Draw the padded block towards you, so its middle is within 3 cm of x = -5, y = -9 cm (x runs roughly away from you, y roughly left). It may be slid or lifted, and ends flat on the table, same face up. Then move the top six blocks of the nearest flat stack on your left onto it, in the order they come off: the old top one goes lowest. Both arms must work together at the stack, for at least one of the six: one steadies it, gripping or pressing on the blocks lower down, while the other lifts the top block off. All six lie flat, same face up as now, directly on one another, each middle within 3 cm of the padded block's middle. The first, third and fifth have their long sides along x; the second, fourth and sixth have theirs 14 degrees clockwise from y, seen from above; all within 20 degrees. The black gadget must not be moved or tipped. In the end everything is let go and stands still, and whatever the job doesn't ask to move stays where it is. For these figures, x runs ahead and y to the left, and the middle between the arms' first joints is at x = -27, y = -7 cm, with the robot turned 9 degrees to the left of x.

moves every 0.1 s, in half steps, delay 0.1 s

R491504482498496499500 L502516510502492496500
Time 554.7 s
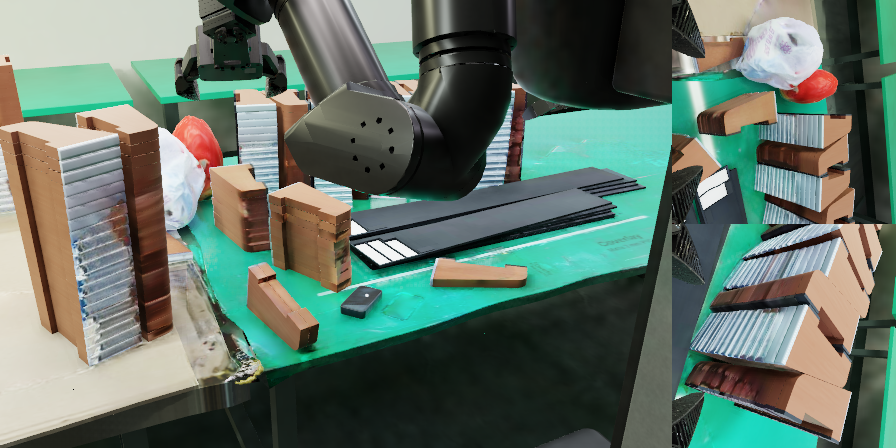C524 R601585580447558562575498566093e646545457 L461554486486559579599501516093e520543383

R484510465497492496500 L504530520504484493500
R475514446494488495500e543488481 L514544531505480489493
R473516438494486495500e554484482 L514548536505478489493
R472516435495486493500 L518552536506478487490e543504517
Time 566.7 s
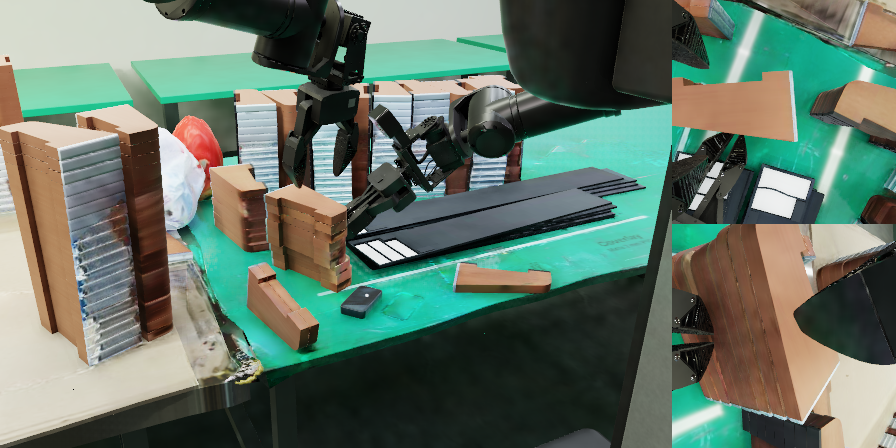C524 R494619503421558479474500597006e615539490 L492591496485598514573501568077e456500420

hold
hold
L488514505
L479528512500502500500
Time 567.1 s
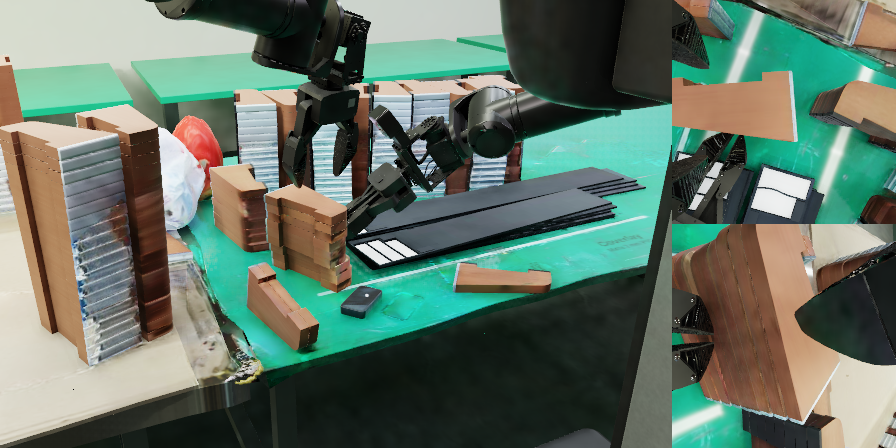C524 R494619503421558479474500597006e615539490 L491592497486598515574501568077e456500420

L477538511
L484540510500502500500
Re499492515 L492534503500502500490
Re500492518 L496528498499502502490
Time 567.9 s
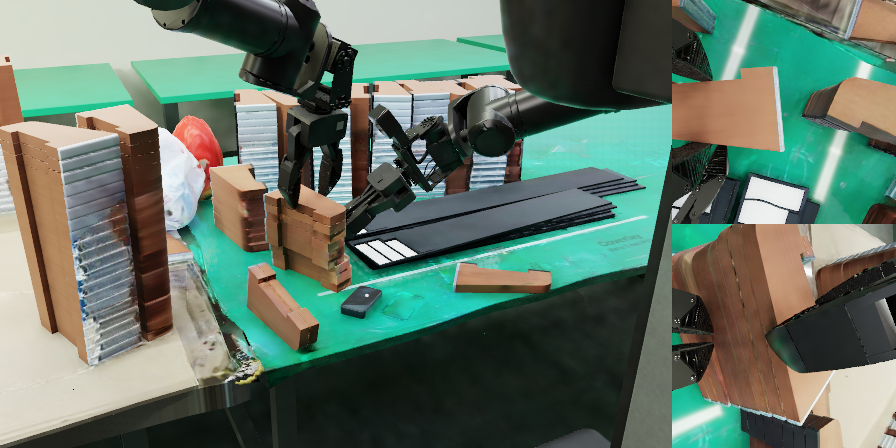C524 R494619503421558479474500596006e615538492 L487601499486598516575500567055e457502421

L501492498500500500486
L501482498500500500486
Re499492515 L499480502
Re498490517 L497480505
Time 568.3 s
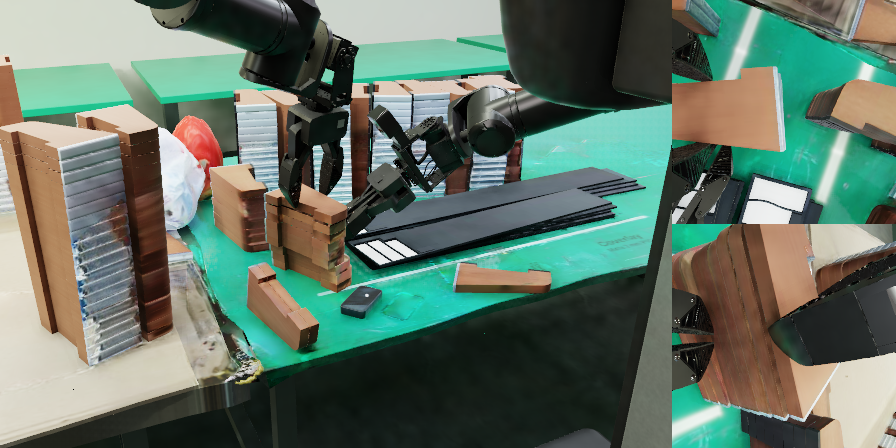C524 R494619503421557479475500597006e615538492 L488599498486598515575501567055e457501421

L498482504
R498500499 L498484504
L497484505
L498484504
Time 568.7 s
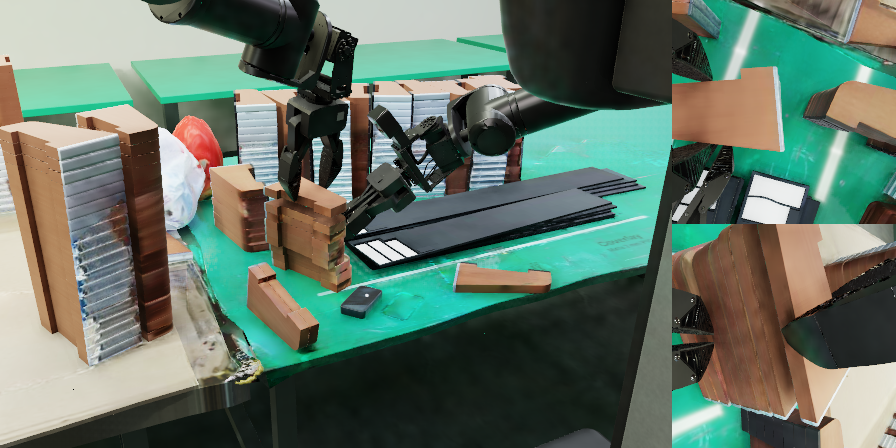C524 R494619503421558479474499596006e615537494 L488597498486598515575501567055e456500420

L498484504
L500488504
L497492505
Re499494511 L498496504
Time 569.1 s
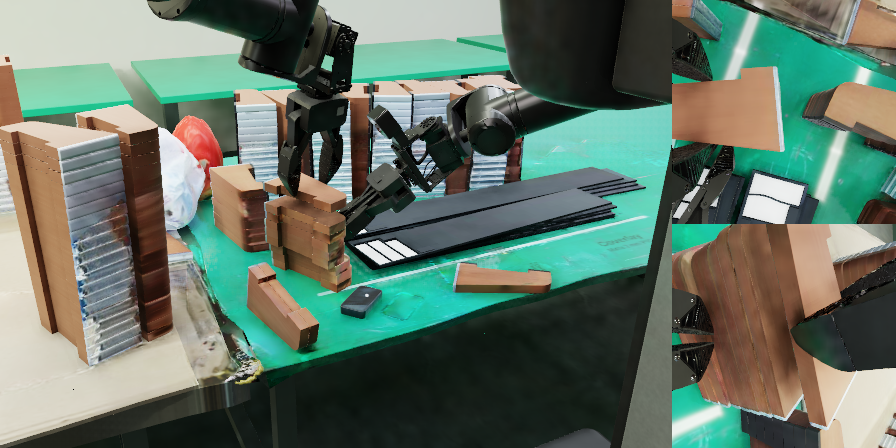C524 R494619503421558479474500597006e615537494 L488595498486598515575501567055e456500420

Re499494511 L498496504
L498496504
L498496504
L498498504
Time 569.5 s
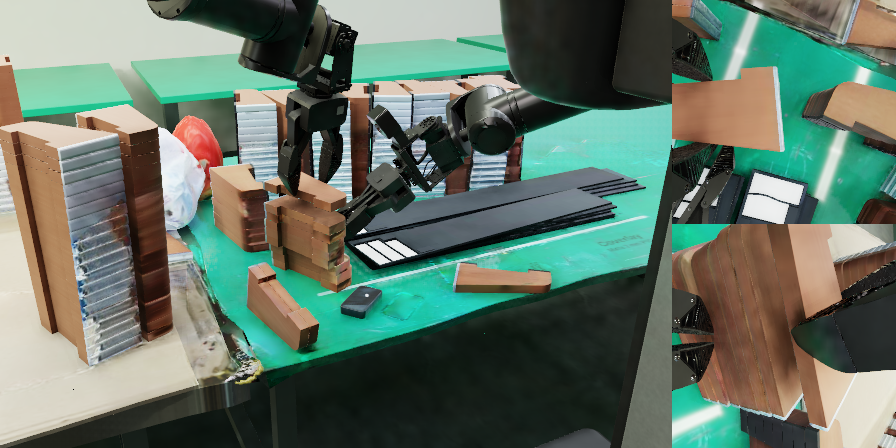C524 R494619503421558479474499597006e615536495 L488594498486598515575501567055e456499420

hold
hold
hold
hold
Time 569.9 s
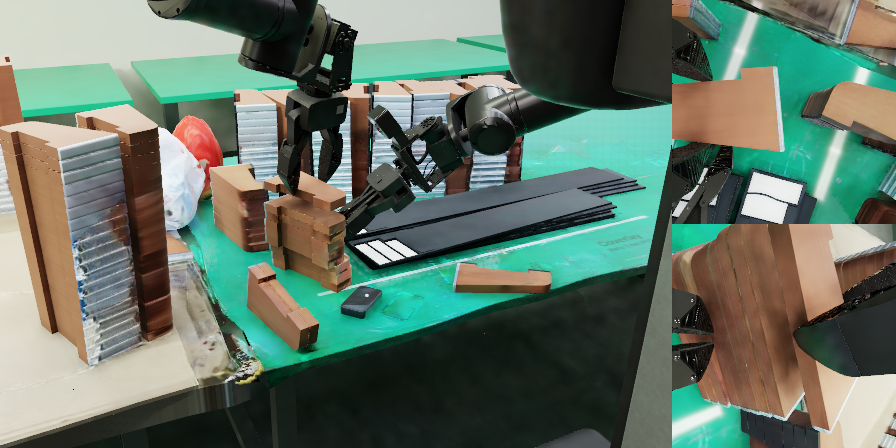C524 R494619503421558479474500597006e616536496 L487594498486598515575500567055e456499420

R522498515 L506500501
R542496527 L513500500500502500490
R557496539 L524500501500506500490
R555490538 L530502499498506499490
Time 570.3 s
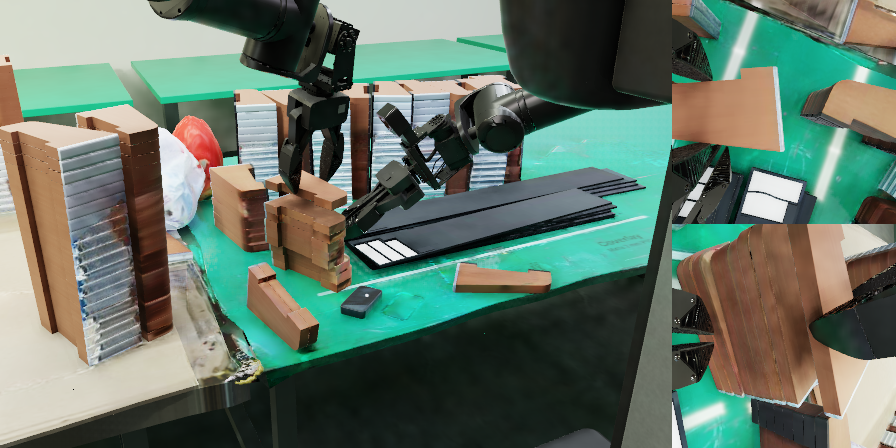C524 R501619508421558479474500597006e621536498 L489594499485598516575501566055e456500421

R557490539 L538504499498508499490
R557492539 L543504499500508500490
R558492537 L550506498500510500490
R558490537 L555508493498510499490
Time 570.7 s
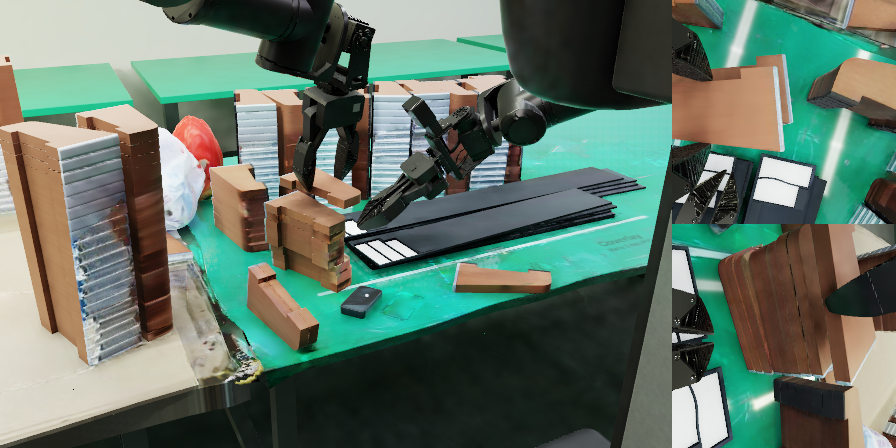C524 R511617515421558479474500596006e630534501 L495594499486598517578501562055e457502423

R558488537500504500500 L561510494498512499490
R558486537500508500500 L565510494498514499490
R559484534500510500506 L572514493499514497490
R559484534500514500506 L574518490499514497490
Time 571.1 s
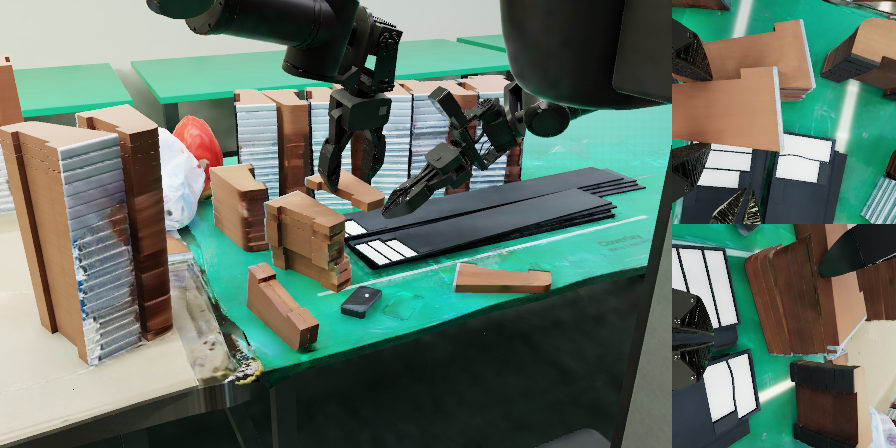C524 R524615523421558482478499598007e642532502 L507595499487598518584501555055e460506428

R558480531500518500513 L576522486498514499490
R558478526500518500510 L576524486498514499490
R559476525500522500516e570490476 L575526483498514499490
R559474525500526500512e570488472 L571530482498514499490
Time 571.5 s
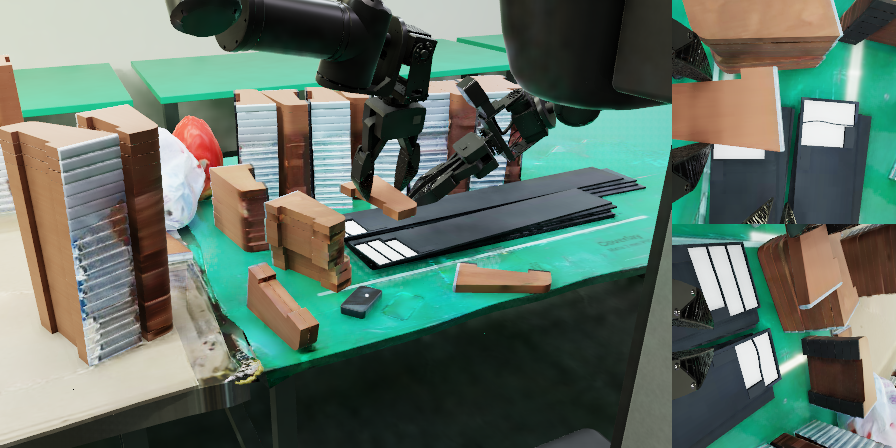C524 R536611530419559494492499600020e655528501 L521599498489598519588501547055e465511433

R559472520500526500518 L570534481498514499490
R560472523498524499513 L568536480498512499490
R560472523498526499518 L568536480498512499490
R559472525500526500512 L568536480498512499490e532522529
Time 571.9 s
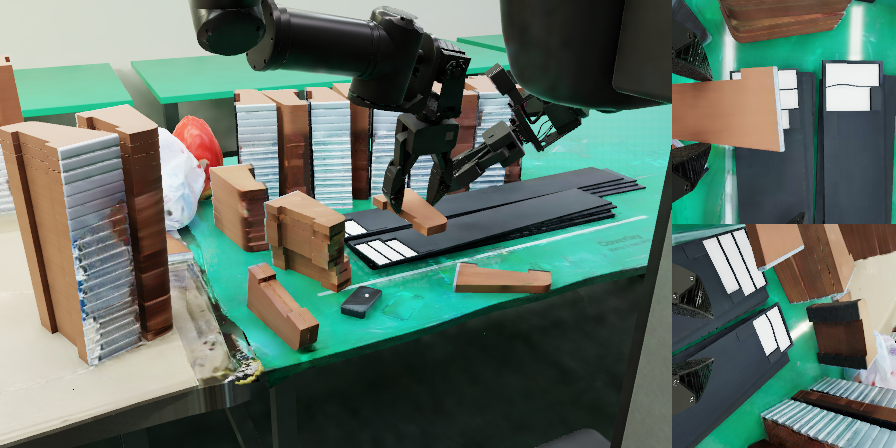C524 R549605536420559510512499599039e668524497 L534605495491598520592501539055e471517438

R559474520500524500518 L568536480498512499490e534522530
R560474523500526500513 L567534482498514499490
R560474523499526497518 L567534482498514499490
R561474521499526497513e544472475 L569536478498514499490
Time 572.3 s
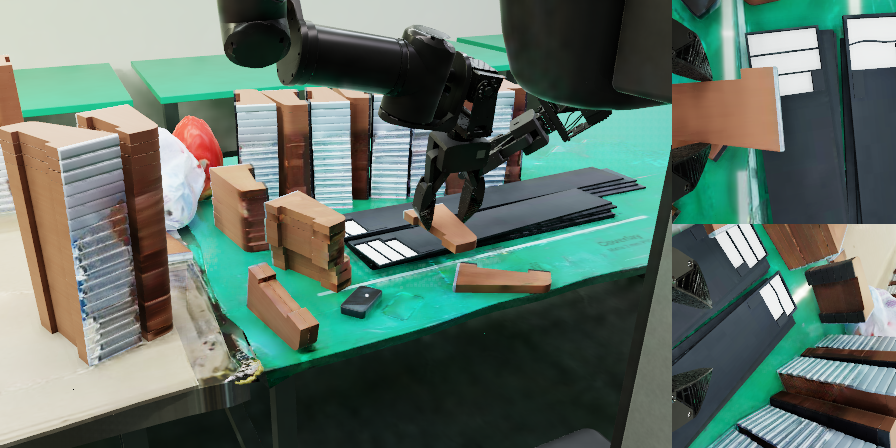C524 R559601541423559523528499596056e677518494 L545610493492598520595501532055e477521443

R560472523500526500518e541472476 L569536478498512499490
R561474521498526499513 L569534478498512499490
R560476523498526499518 L568534480500512500490
R557472524500524500513 L568536480500514500490
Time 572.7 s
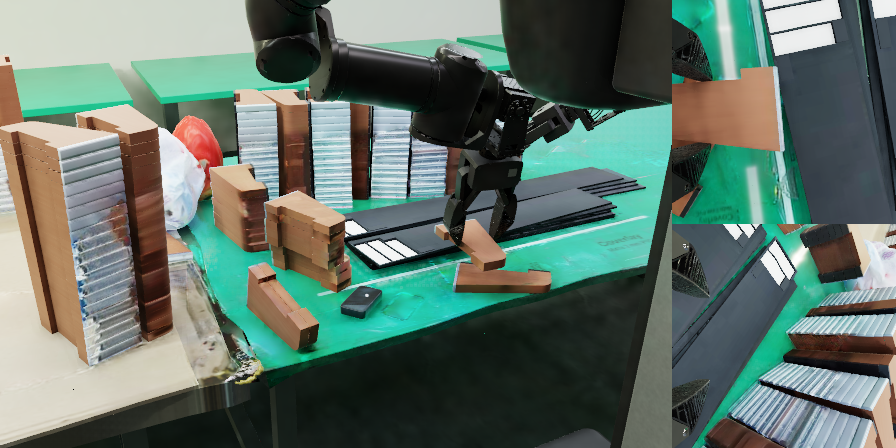C524 R573594547430560539549499587077e686511490 L559617490494598521597501523055e487526446

R554478517500522500515 L557542479498512499490
R548480517501520498510 L546546483498508499490
R524490505498510499506 L524540487
R504496500 L513530491
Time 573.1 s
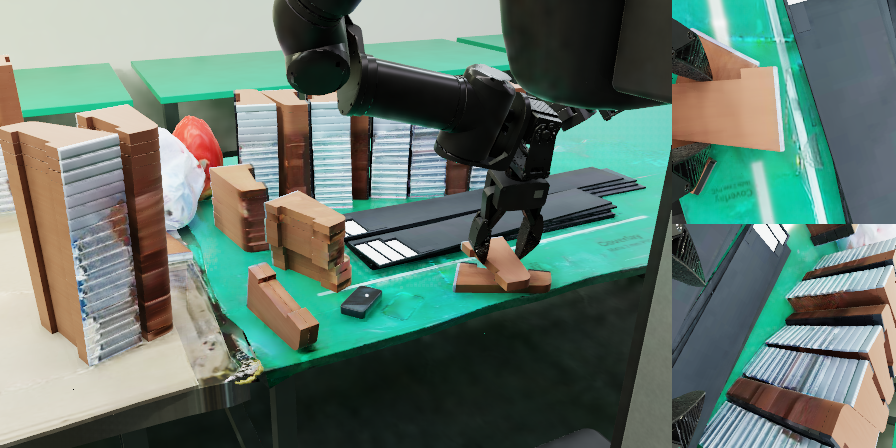C524 R582591550436560548559499580091e690505489 L567624488495598521598501518055e494530448

L503516495500502500518
L505506494500502500518
L504502493498502499515
L504502493498500499507
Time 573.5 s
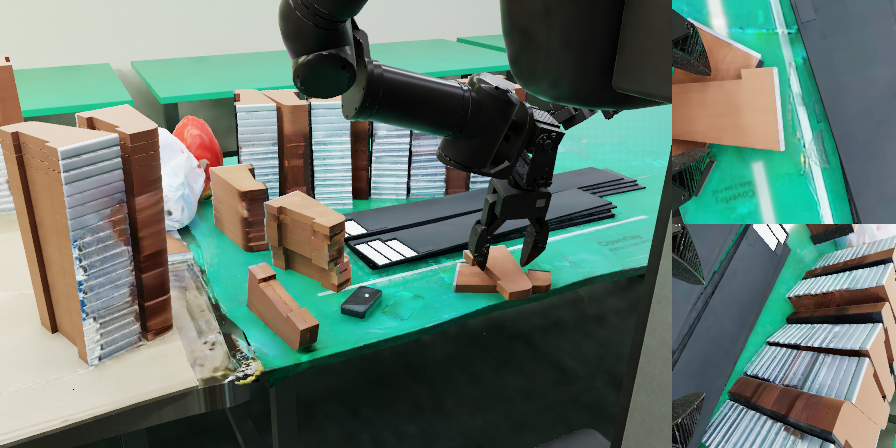C524 R582591550436560548560499580093e690504489 L568627488496598521599501517071e496531448

L502480496
L499458497
L479452503496496498500
L457456506494492499500
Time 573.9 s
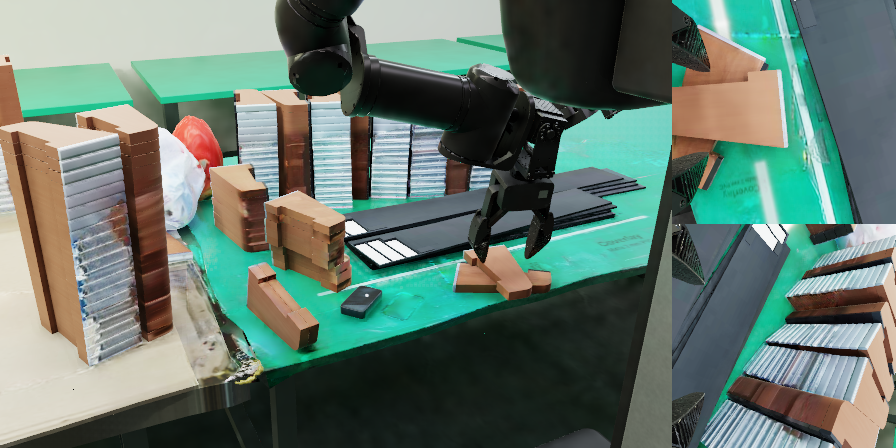C524 R582591550436560548560499580093e690504489 L568622487496598519598501518072e494529448

L439462510492488498500
L437466509490486497500
L432470511492486498500
L435470510492488498500
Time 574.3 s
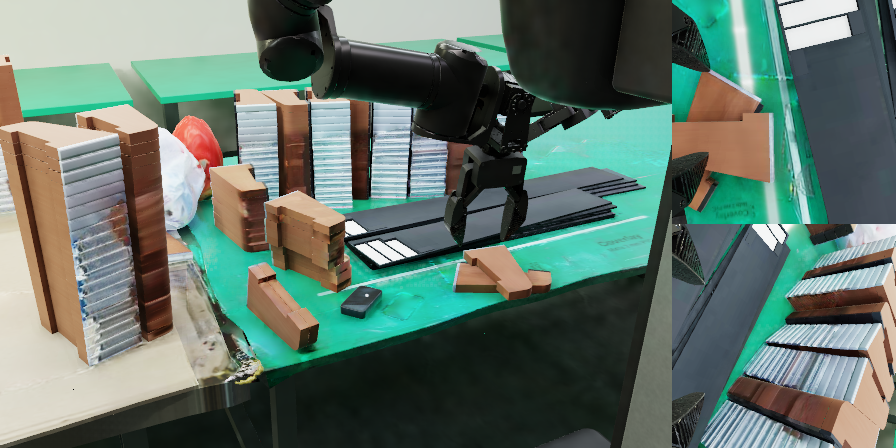C524 R582591550436560548560500580093e690505489 L555614488496599512596501527072e484524446

L433470509490488497500
L434468512493486496500
L434468512493486496500
L436470509491488496500e458458491
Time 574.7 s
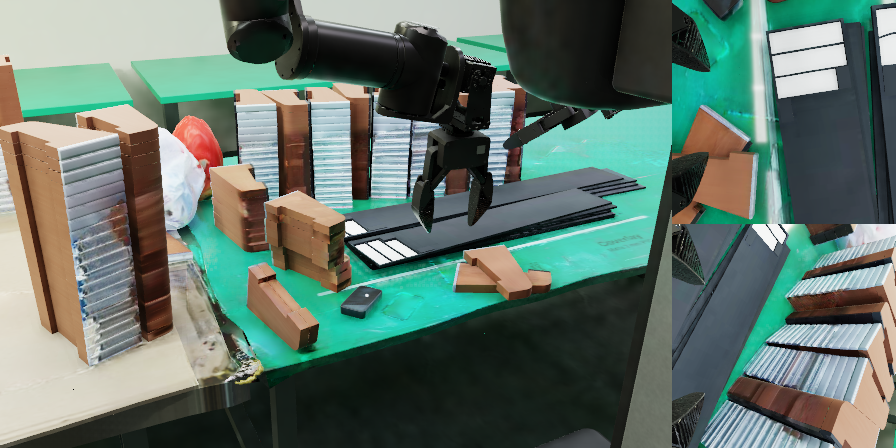C524 R582591550436560548560500580093e690505489 L544609489497600505594501534072e476518444

L434470512493486496500e460456491
L430470510492486498500
L435470506490488497500
L432470511493486496500
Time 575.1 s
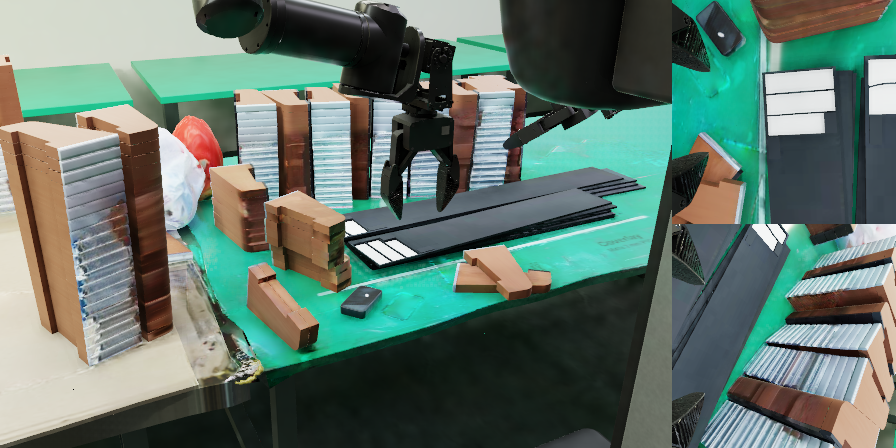C524 R582591550436560548560500580093e690505489 L530602490500600497590501543072e468510441

L429474512493486496500
L430476510491486496500
L429480512491486496500
L427484513494484495500
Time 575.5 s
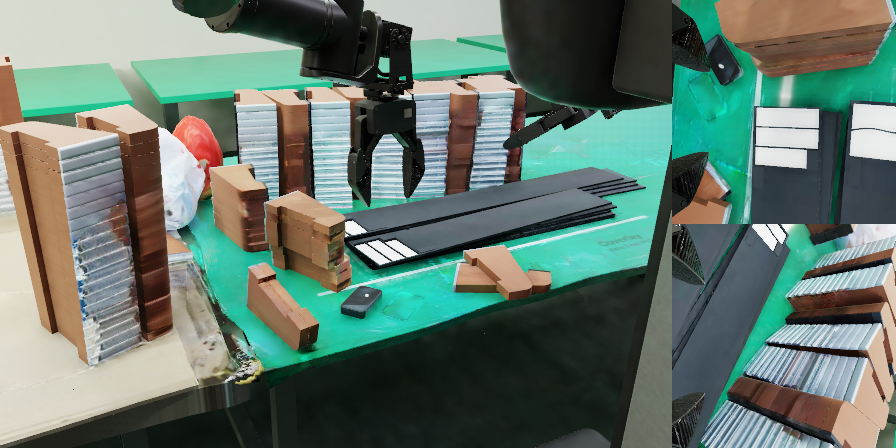C524 R582591550436560548560500580093e690505489 L517597492504599490586501551072e463504438

L426488510494484495500e482468491
L426492510491484496500e487472496
L451498505494492499500
L458502504495492497500
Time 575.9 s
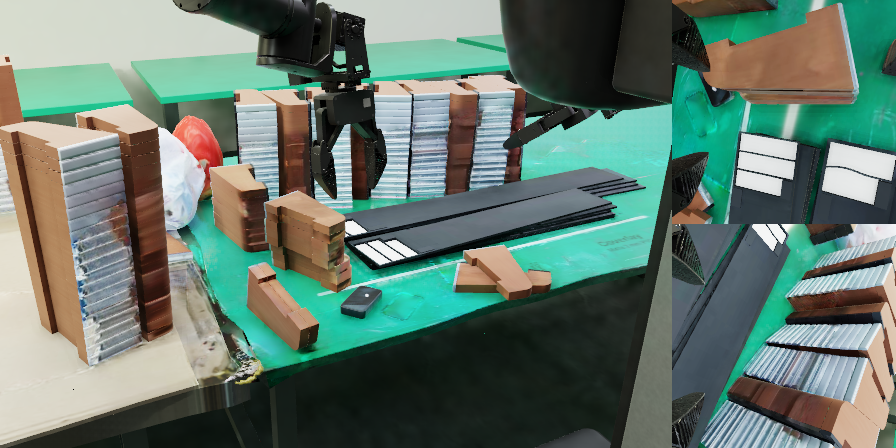C524 R582591550436560548560500580093e690505489 L504596493508599486581501559072e460499436

L461500503494492495500
L453500506495490497500
L473498505498494499500
L478500505499494497500
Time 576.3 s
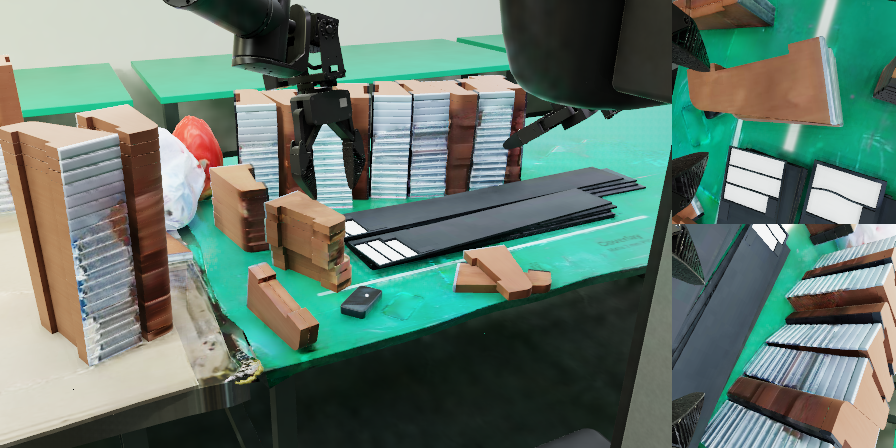C524 R582591550436560548560500580093e690505489 L498596494511598483579501562072e460499436

L480500504497494496500
L476500504498494499500
L483498503
L486498502499498497500
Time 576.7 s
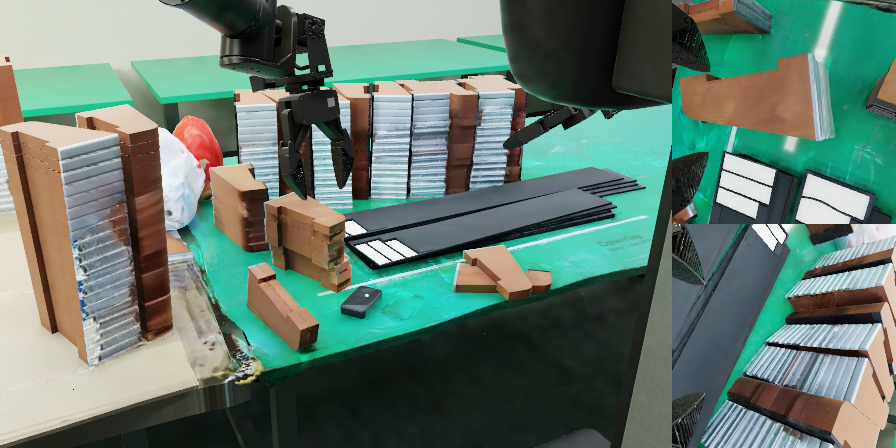C524 R582591550436560548560500580093e690505489 L494596494513598483577501564072e459498436

L486500502
L488500503498496499500
L491500505
L492500503498498499500
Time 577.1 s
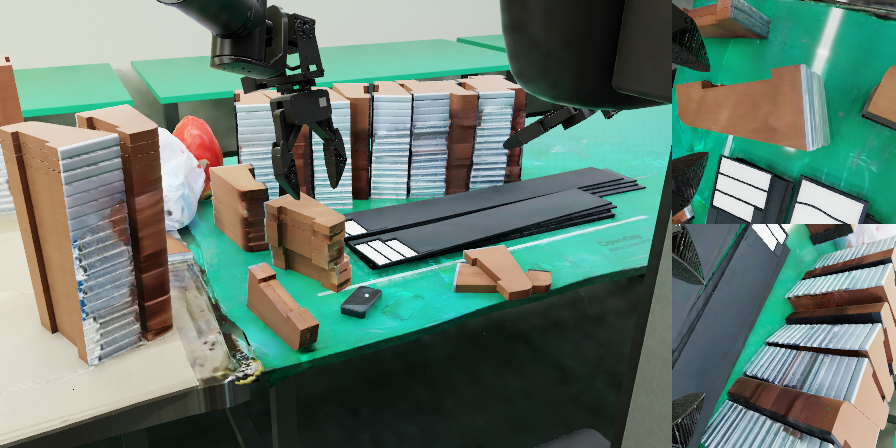C524 R582591550436560548560500580093e690505489 L491596494515597482575501566072e459498436

L495498502
hold
hold
hold
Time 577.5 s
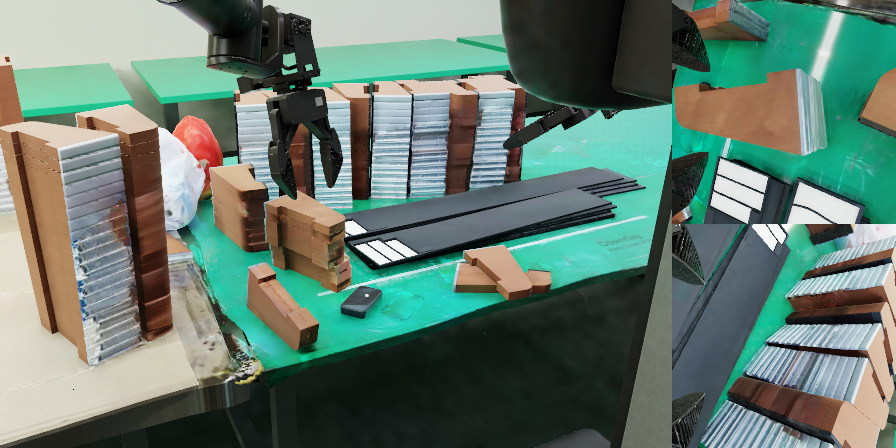C524 R582591550436560548560500580093e690505489 L490596495515597481575501566072e460498437

hold
L494514508
L486528515500504500500
L485536513
L491540505498504499500
L496534498498502499494
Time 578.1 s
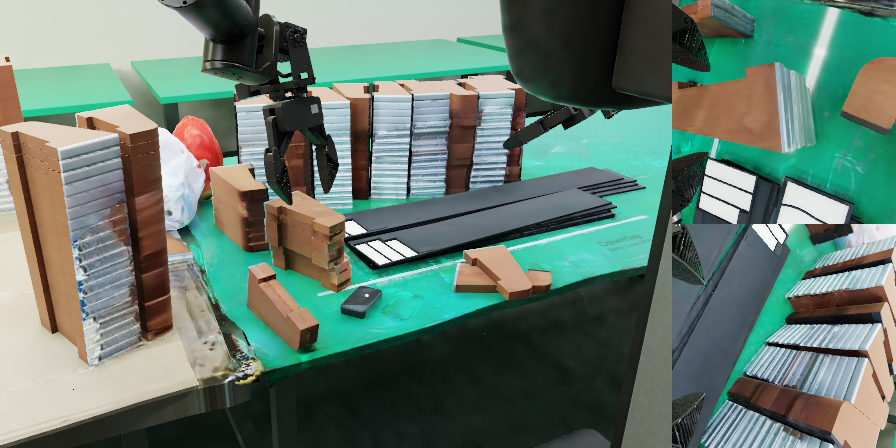C524 R582591550436560548560500580093e690505489 L488601498515597482577500564072e462500441

L499528497498500499494
L500516496500500500469
L500508496499500502472e503514495
L501504494498500499479e502512492
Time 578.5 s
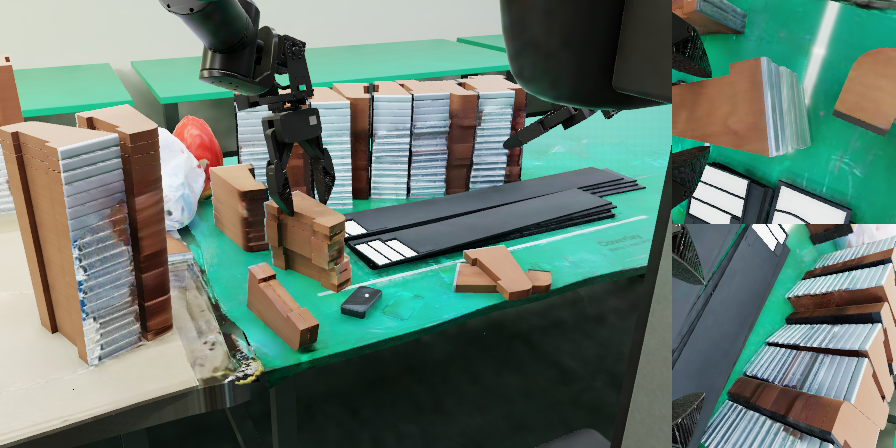C524 R582591550436560548560500580093e690505489 L488604498514597481577501564056e464502443

L502502496498500499485
L502492496500500500485
L502480496500500500485
L496468498
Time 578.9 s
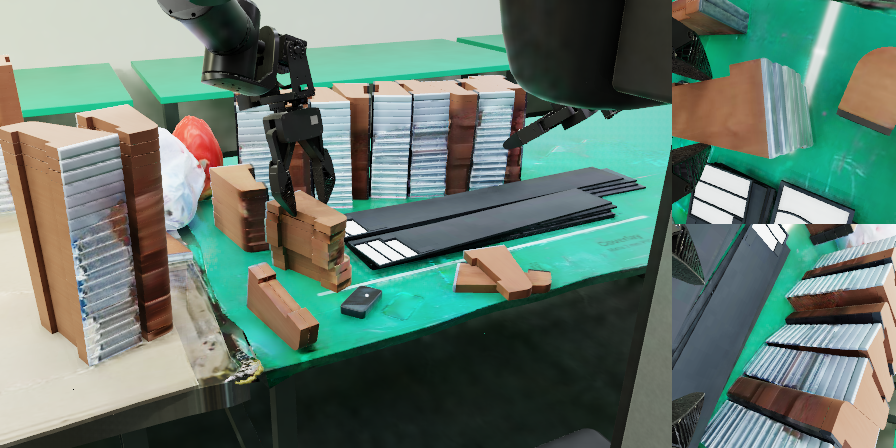C524 R582591550436560548560500580093e690505489 L488603497515597481577501564056e464502442

L496462503
L498474504
L498488504
hold
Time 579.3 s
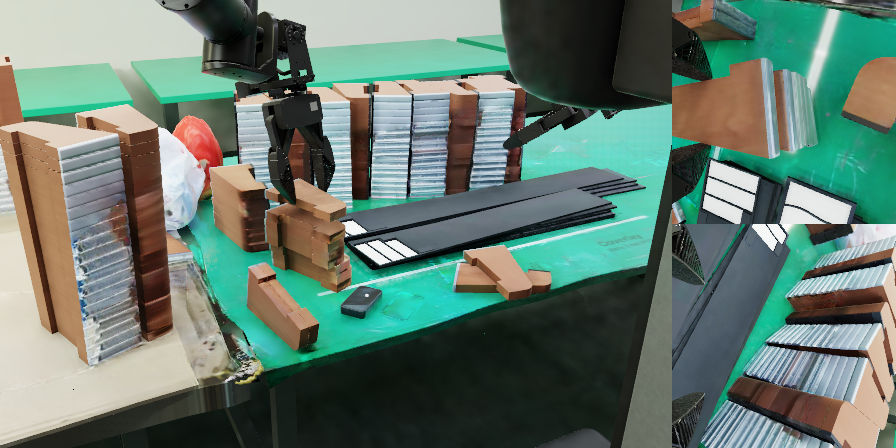C524 R582591550436560548560500580093e690505489 L488598497515597481577501564056e462500440

hold
hold
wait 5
L523502498500492500490
L547502499500486500490
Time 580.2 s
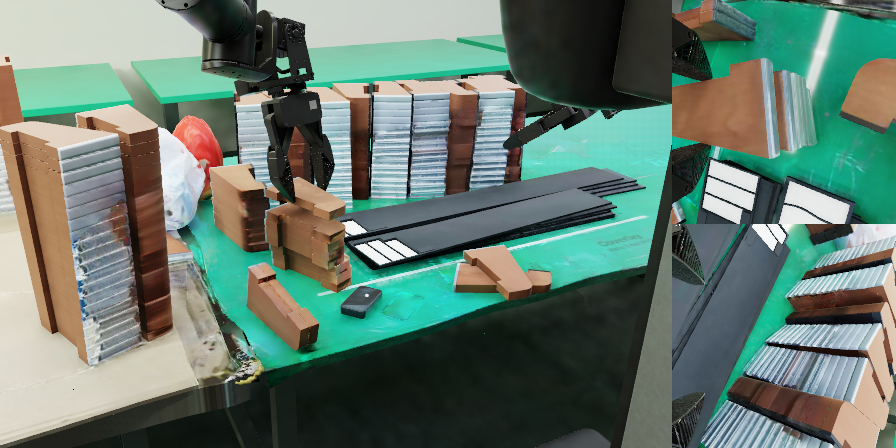C524 R582591550436560548560500580093e690505489 L489598498515597482575501566056e462501439

L571504497501484498490
L574504498501482498490
L576504495498480499490
L577506493498480499490
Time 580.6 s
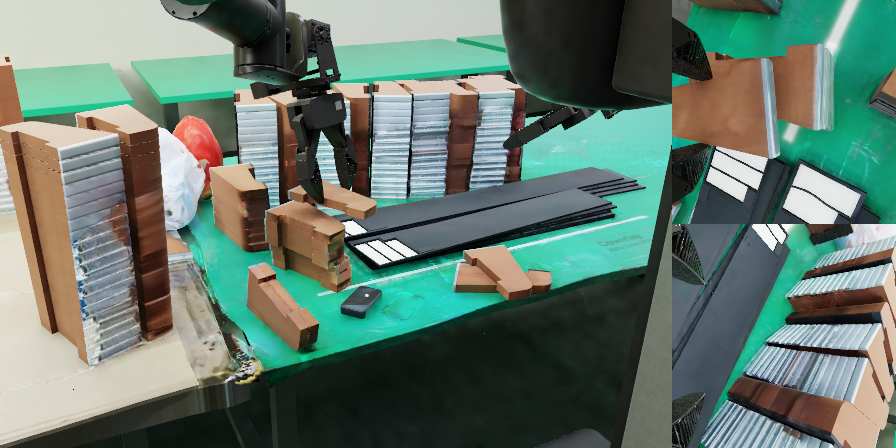C524 R582591550436560548560500580093e690505489 L502598498517597484565501576056e462503437

L578510491501482498490
L580512492501484498490
L579514490501484498490e520540492
L580516490501484498490e523544494
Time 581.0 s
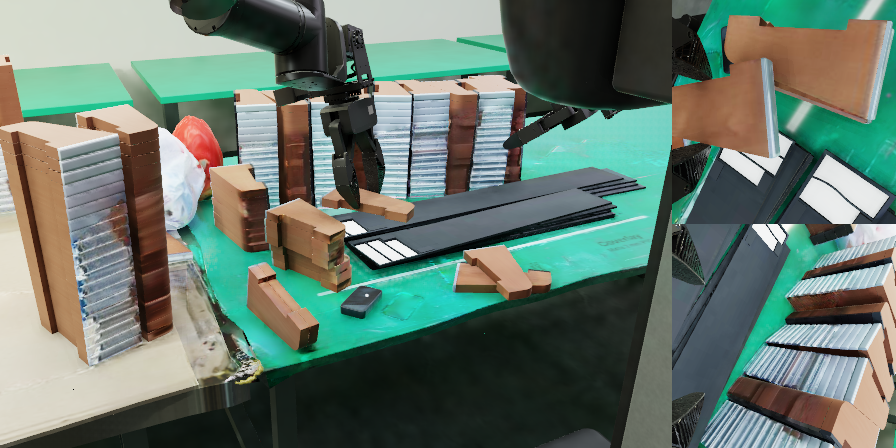C524 R582591550436560548560500580093e690505489 L514600497519597486554501584056e463507436

L580518486499482497490
L578520487499482497490
L577522484501484498490
L576524481501484498490
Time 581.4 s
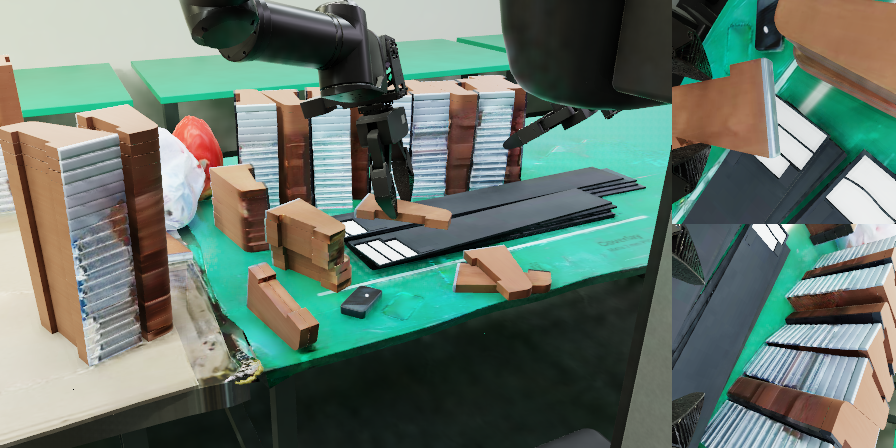C524 R582591550436560548560500580093e690505489 L530605495521597490540501591056e469515435

L578526478499486497490
L575526479499486497490
L577526480499484497490
L577526480498484499490
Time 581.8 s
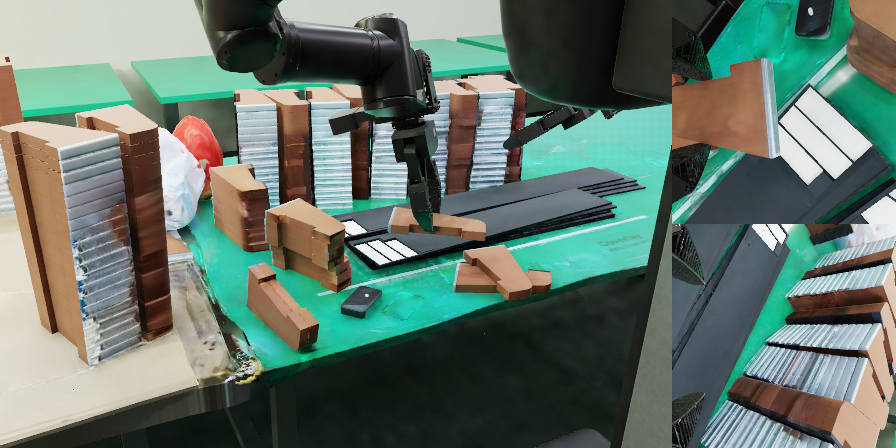C524 R582591550436560548560500580093e690505489 L543610492522597493528501596056e475522436

L577526480498484499490
L577524480501484498490e554546495
L575524479501484498490e556546490
L578524478499484497490
